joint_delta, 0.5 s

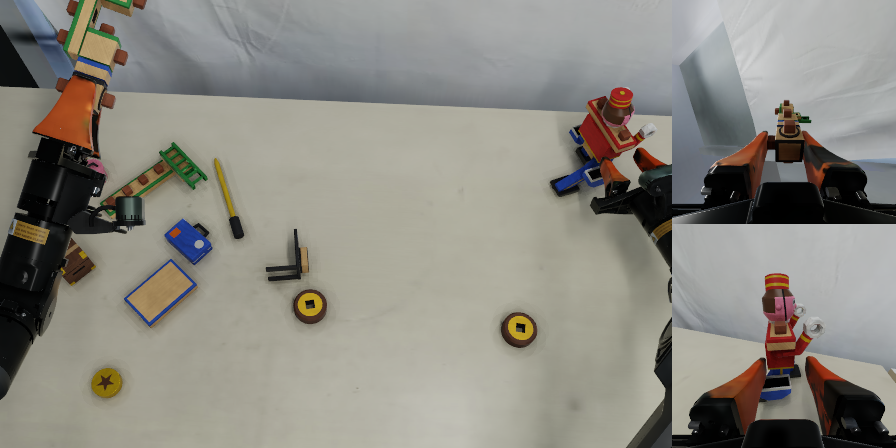R joints -40 144 -89 -64 -55 37, 569 -468 103, 94 27 -18, 28 -96 2, 53. L joints -4 76 -45 17 -49 92, 403 234 440, 90 -24 37, 43 25 -87, 42. Camera -17 -42 989, 46 2 -89, 4 -100 0

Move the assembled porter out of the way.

R617327670734798396501 L500500500500500500458
